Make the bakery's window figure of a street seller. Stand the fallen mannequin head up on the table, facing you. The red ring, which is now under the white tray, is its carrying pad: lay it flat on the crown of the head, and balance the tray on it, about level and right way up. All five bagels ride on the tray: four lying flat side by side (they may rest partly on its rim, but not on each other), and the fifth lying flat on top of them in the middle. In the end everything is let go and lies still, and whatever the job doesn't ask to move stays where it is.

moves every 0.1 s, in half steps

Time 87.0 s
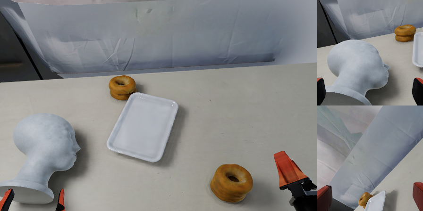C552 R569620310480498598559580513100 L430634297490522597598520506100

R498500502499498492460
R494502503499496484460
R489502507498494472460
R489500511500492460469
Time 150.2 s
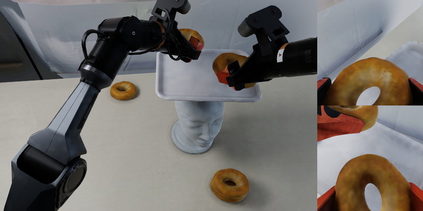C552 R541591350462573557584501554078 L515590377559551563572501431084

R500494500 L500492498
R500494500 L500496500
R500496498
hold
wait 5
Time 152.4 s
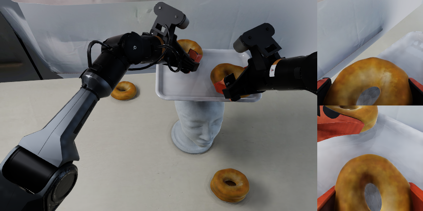C552 R541600350463572558584500554078 L516599377559550563572501431084

R502514500 L494516503
R500508500 L494510503
R502504500 L492506505
R502504500 L492506505
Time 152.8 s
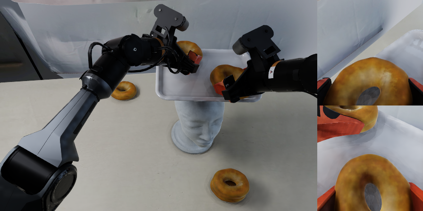C552 R541601350463572558584500554078 L516599377559550563572501431084

R502504500 L492506503
R502504500 L494506503
R500504500 L494504503
R500504498 L496504502
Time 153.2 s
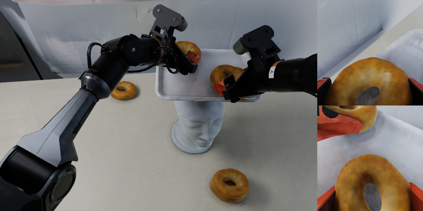C552 R541601350462572558584500554078 L515600377560550563572501431084

R500504498
hold
hold
hold
hold
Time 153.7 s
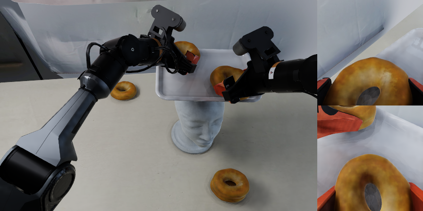C552 R541601350462572558584501554078 L514600378559550563573501431084

R500500500500500500522 L502500500500500500517
R500500500500500500522 L502498500500500500517
R500500500500500500512 L502500500500500500509
hold
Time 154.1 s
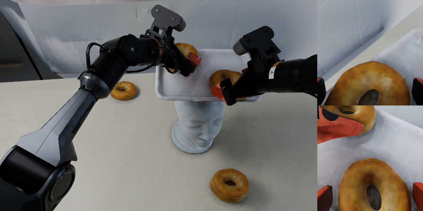C552 R541601350462572558584500554099 L514600378559550563573501431099

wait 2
R502492496 L497490494
R505482494 L491478489
R509468489 L480462480
R512458481 L470452475498500500500
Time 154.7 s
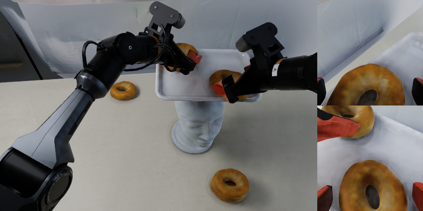C552 R542598350462572559584500554099 L514596376560549564573501431099

R519462472 L448454479492496497500
R525468464496498498500 L427462487486490495500
R519482472 L440480495488492497500
R519494468498494496500 L438498501484492495500
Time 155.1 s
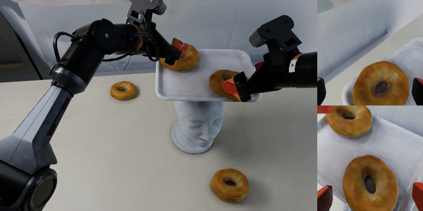C552 R545593346462572559584500554099 L503589375558549565576497435099

R521502462498494496500 L431512504482492494500
R526508458498492496500 L425520505479490492500
R527520450496492496500 L421534511480492494500
R527532446496490496500 L424546515482494496500
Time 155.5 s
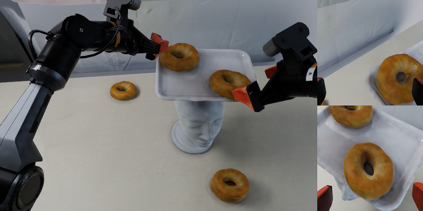C552 R550593339462571559582498557099 L491590377556551565580488441099

R527538444496490496500 L428552516484496499500
R523546446496490496500 L436562518486500501500
R519550445496492498500 L442568523490502503500
R517554445494492497500 L450576526492504505500
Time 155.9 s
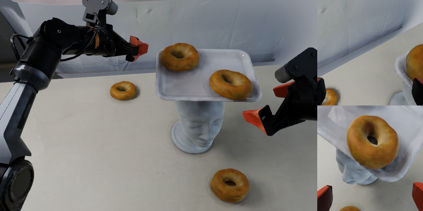C552 R555600331461572557580496560099 L479597381554554565582485444099

R509538463496494498500 L468564517492504505500
R507542466494494497500 L472572520491506507500
R507550466492494499500 L472578524493508507500
R508562461490494499500 L467590531495510510500
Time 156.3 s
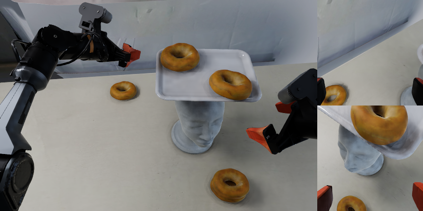C552 R557607325460574555579496562099 L474605385553556564581488443099

R505546470492496499500 L474576522493508507500
R502548474490496499500 L478578522495510508500
R502554474488496499500 L478580526497512508500
R502566472486494499500 L477590530497514510500
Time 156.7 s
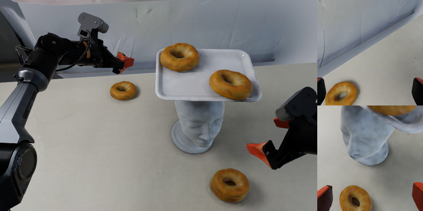C552 R558615320460577550578499563099 L469615390553558563580492440099

R502548480490496499500 L484574521495512508500
R500548482490494499500 L484570521497514508500
R499554484490492499500 L486570527501516508500
R498566480488490497500 L483578531505518508500
